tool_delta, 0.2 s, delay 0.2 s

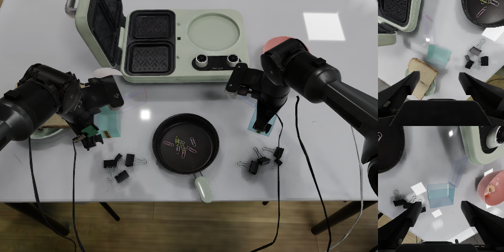R 185 590 363, 13 98 17, 42 -21 88, 84. L -225 563 320, -10 95 30, 36 32 -88, 84. Camera 680, 0 88 47, 100 0 0

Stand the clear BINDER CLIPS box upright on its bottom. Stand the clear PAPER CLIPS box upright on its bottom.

R493507477498496498500 L512486501492489518500
